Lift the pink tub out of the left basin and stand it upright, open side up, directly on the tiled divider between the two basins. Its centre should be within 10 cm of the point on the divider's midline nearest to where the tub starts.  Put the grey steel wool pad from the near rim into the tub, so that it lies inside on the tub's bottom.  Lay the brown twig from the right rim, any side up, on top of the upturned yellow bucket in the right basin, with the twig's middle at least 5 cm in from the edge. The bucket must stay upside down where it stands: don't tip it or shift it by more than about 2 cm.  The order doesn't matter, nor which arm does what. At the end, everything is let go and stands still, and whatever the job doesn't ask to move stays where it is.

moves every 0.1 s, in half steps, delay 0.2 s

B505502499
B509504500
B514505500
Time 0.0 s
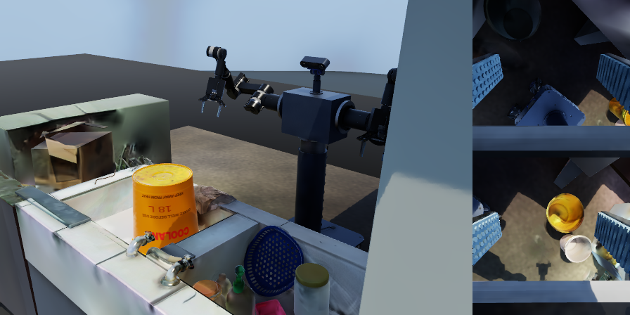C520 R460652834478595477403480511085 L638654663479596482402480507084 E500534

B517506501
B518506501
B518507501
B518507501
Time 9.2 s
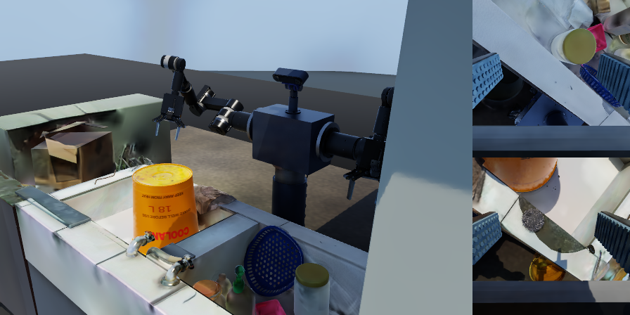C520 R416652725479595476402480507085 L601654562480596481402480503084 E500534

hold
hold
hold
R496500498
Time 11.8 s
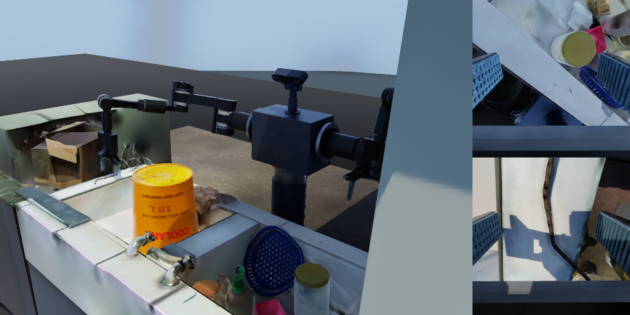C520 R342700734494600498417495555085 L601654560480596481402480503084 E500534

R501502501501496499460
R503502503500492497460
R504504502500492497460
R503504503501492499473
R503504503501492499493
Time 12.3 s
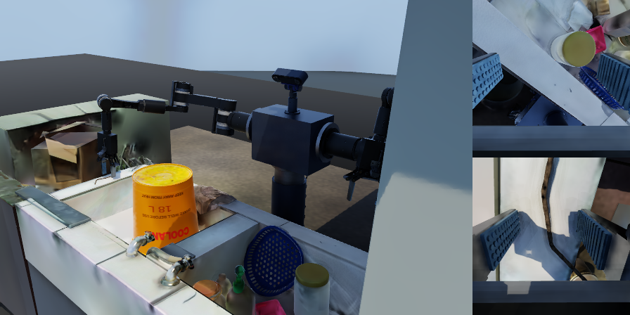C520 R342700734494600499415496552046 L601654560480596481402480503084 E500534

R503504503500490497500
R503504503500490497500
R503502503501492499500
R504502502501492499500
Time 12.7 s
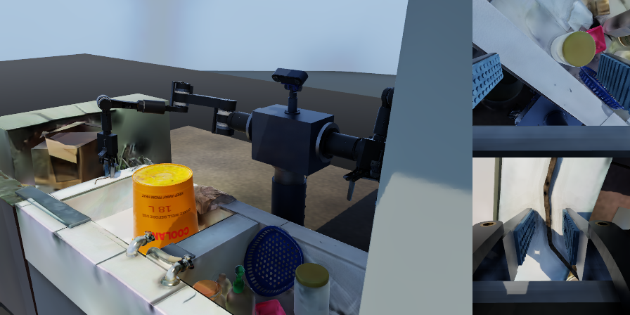C520 R342701734495600499412496547028 L601654560480596481402480503084 E500534

R503504500
R501506501
R501506501
R500506500
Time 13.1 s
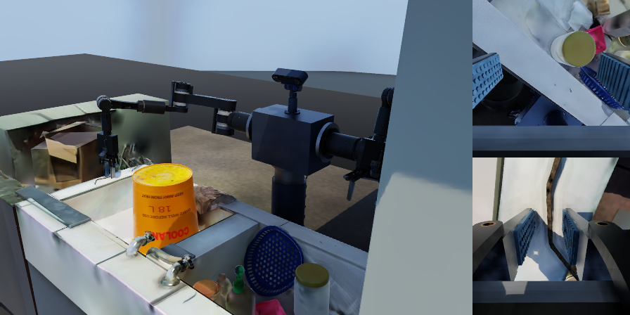C520 R343701735496600499410497543028 L601654560480596481402480503084 E500534

R500506500
R500504500
R500504500
R500504500
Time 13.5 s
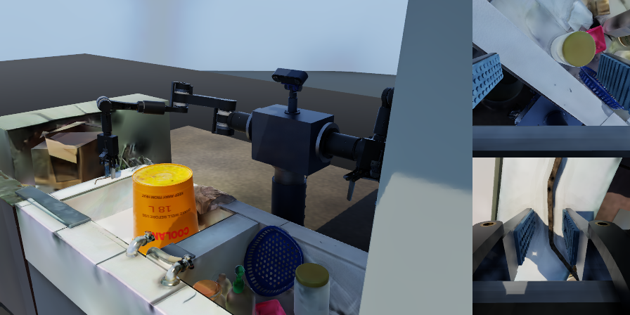C520 R343702735497600499410497543028 L601654560480596481402480503084 E500534

R500500500
hold
R500500500
R500498500
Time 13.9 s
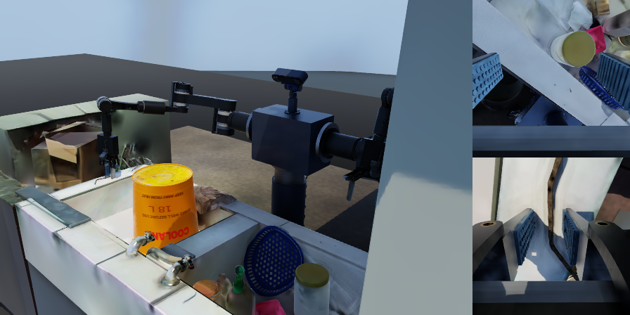C520 R343703735497600499410497543028 L600654560480596481402480503084 E500534

hold
R500496500
R500494500
R500496500500500500473
R500498500500500500473
R500498500500500500483
hold
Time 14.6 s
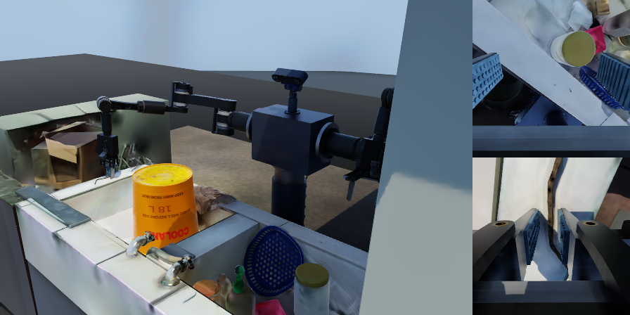C520 R343702735497600499410497543009 L600654560480596481402480503084 E500534

hold
hold
hold
hold
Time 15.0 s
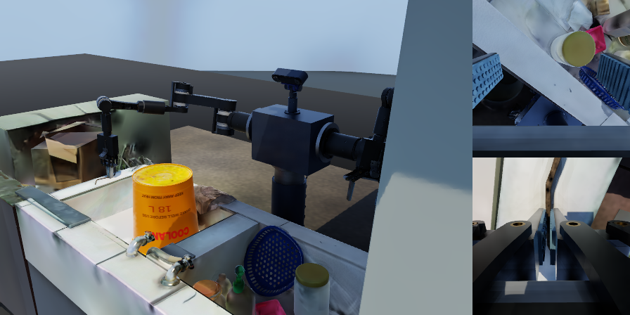C520 R343702735497600499410497543003 L600654560480596481402480503084 E500534

R500476500
R500450500500496500497
R499420499500494500497
R499402499500494500497
R509396486499492501497
R520398477499492501497
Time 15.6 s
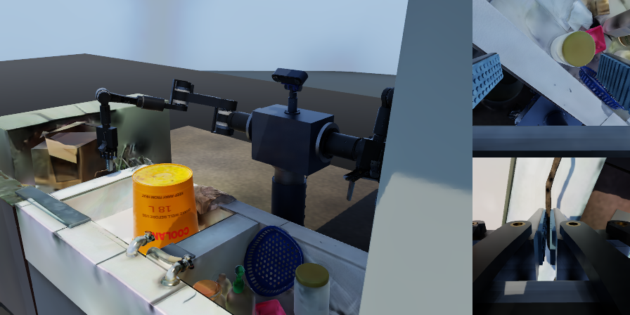C520 R343690735497600499409498540003 L600654560480596481402480503084 E500534

R539410462500492500497
R552422450500492500497
R558434445500492500497
R560440444500492500497
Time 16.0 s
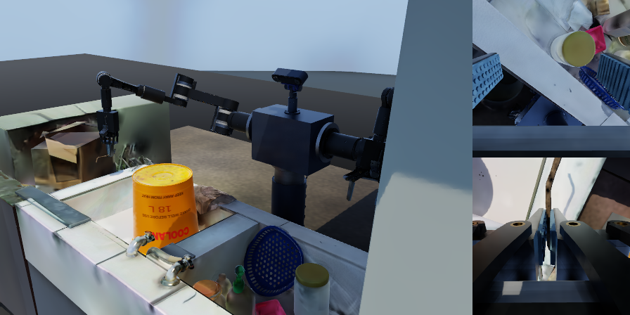C520 R349670730497600499406498535003 L600654560480596481402480503084 E500534

R548454454499494501497
R536466465499496501497
R518484484
R504496496
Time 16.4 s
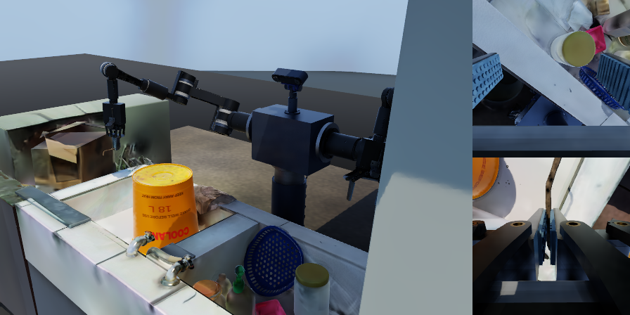C520 R360659719497600498405498531003 L600654560480596481402480503084 E500534

hold
hold
R516496464500494503497
R566488379500478506497
R643488291498460507497
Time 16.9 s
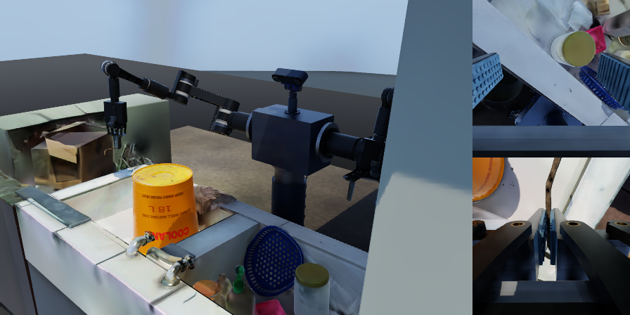C520 R362658717497600498404497530003 L600654560480596481402480503084 E500534

R719504259498448504497
R648510363500466500497
R662522396503468497497
R710532396506464495497
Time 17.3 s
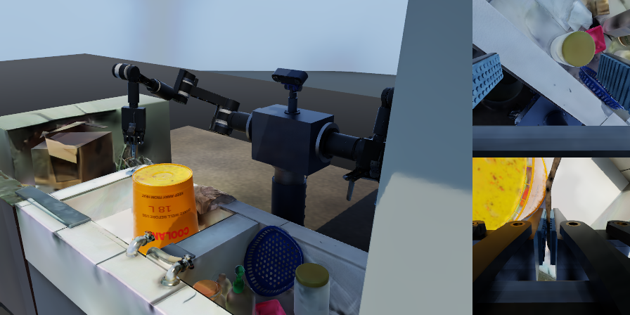C520 R392657678494600495400494504003 L601654560480596481402480503084 E500534

R678530429506466495497
R569516478503486497497
R513504496
hold
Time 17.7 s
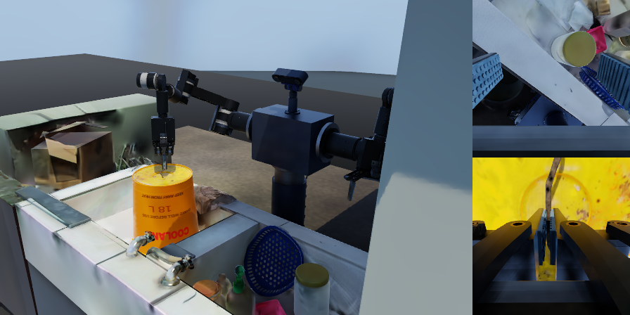C520 R424661662498600498401497483003 L601654560480596481402480503084 E500534

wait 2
R500512500
R500524497499502501497
R500524500
R499512501500500500517
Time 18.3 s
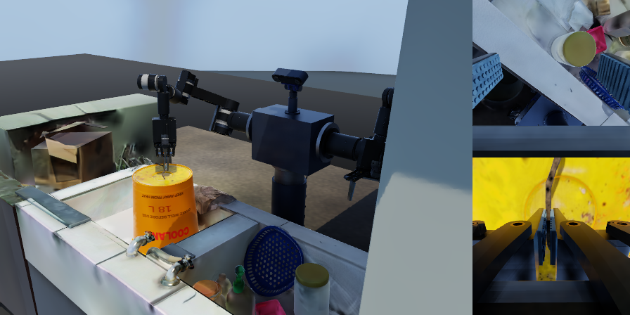C520 R426663662498600498401498483003 L601654560480596481402480503084 E500534

R500504500500500500517
R501500499500500500516
R500500500500500500505
hold
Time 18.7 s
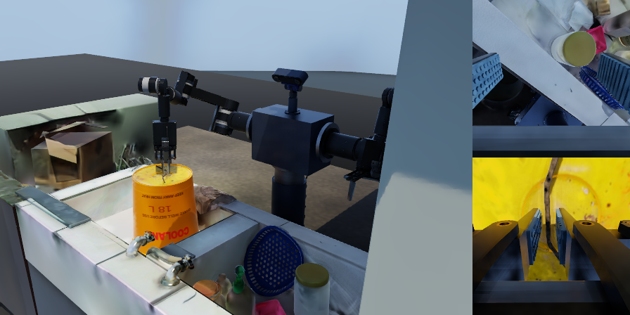C520 R426666662498600497401497483016 L601654560480596481402480503084 E500534

hold
hold
R499476501500500500516
R498450504500500500516
R497434530500500500540
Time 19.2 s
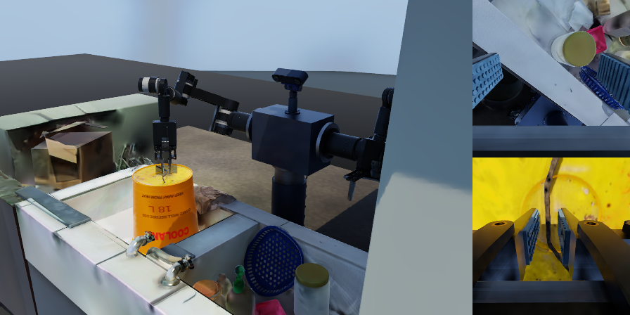C520 R426665662498600497401497484020 L601654560480596481402480503084 E500534

R494428556500500500540
R490432576499500501540
R488438583499500501525
R487442584500500500514
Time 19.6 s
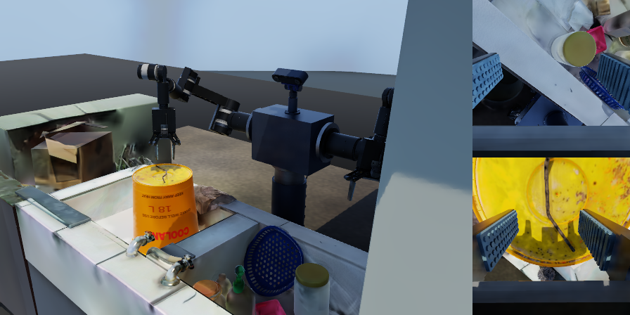C520 R425652670498600497401497484065 L601654560480596481402480503084 E500534

R488444583499500499506
R491456565
R493468549
R497484524
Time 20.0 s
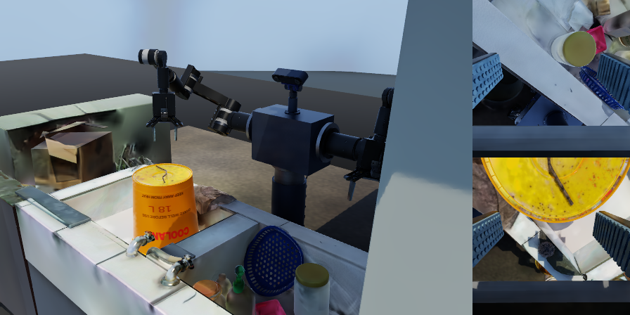C520 R422640687498600497401497484083 L601654560480596481402480503084 E500534

R500494506
hold
hold
hold
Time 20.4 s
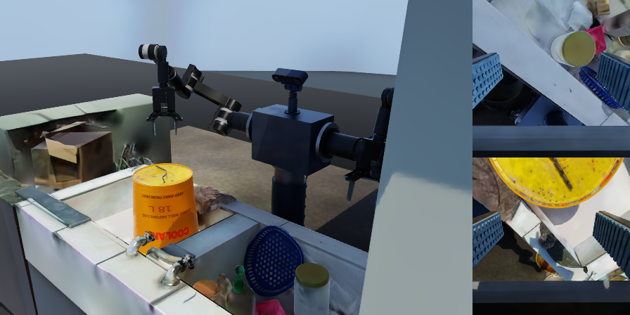C520 R422637692498600497401497484083 L600654560480596481402480503084 E500534

L500500500510460508460
L500500500516420515460
L500500500518410516460
L500500500519410518479
L500500500519412518500
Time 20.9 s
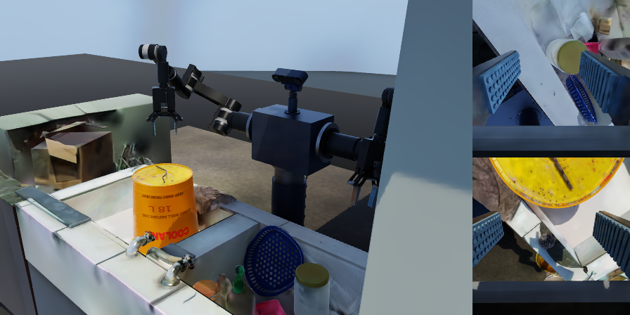C520 R422637692498600497401497484083 L600654560480596481408475471057 E500534

L500500500519412518505
L500500500511452509500
L500500500503492500500
hold
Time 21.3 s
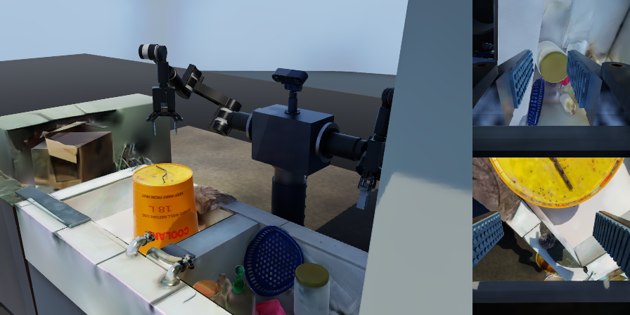C520 R422637692498600497401497484083 L601654560480596481454474415034 E500534

hold
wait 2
L496502496500496500500
L487506485500490497500
L473512470500484494500
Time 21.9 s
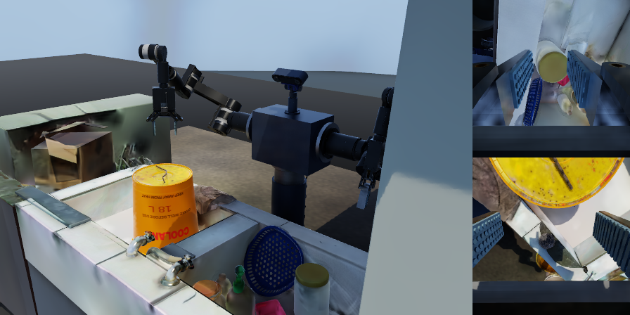C520 R422637692498600497401497484083 L600654560480596481456474414034 E500534

L457522455502476493500
L441534446500470492500
L424550439499466490500
L410568438498466489500
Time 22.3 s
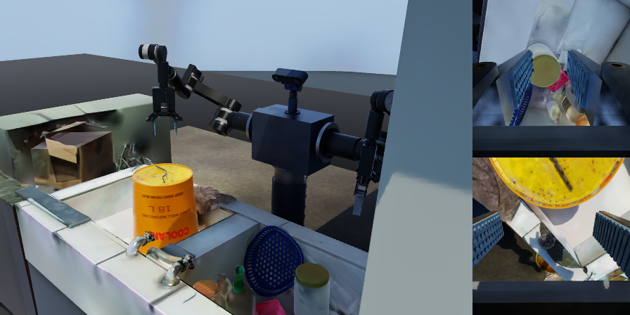C520 R422637691498600497401497484083 L594657553487597480469476408034 E500534

L395588446498466489500
L385608458496468490500
L377630473495470491500
L374648494495472494500
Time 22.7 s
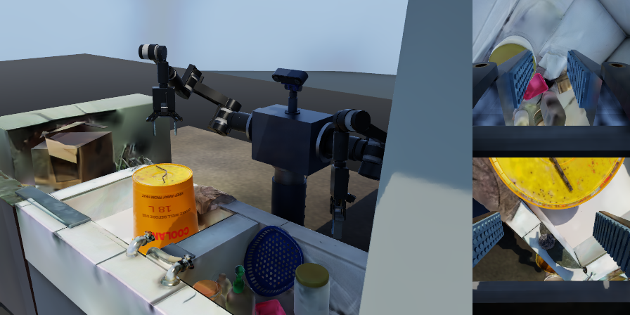C520 R422637691498600497401497484083 L574673540499597476494476403034 E500534

L376660517497476497500
L383664540499480499500
L393662561499484501500
L405652574501486504500
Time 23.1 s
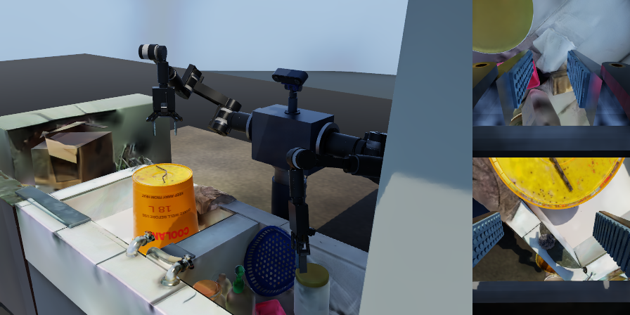C520 R422637691498600497401497484083 L548703540507596474514473405034 E500534

L422634581503488503500
L439610576503490503500
L457580563503494503500
L475546538
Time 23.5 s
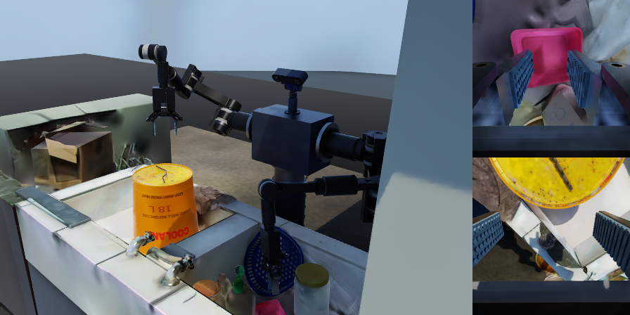C520 R422637691498600497401497484083 L531730553508597475525474407034 E500534

L491518514
L500504503
hold
hold
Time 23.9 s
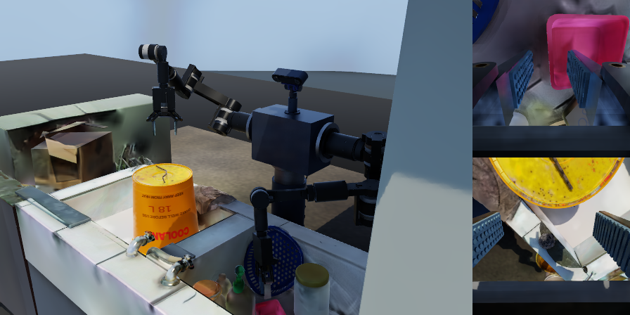C520 R422637692498600497401497484083 L525741561507597476527475407034 E500534

hold
L499512499501498501500
L500524497
L503528495503498503500
L503528495
L502524496
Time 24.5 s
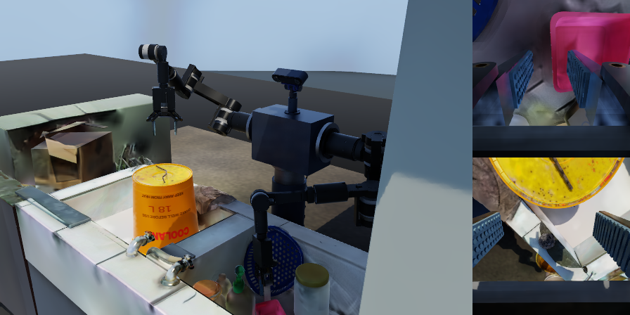C520 R422637692498600497401497484083 L525744561506597477528476407034 E500534

L502524496
L502526496
L503528495
L502526496
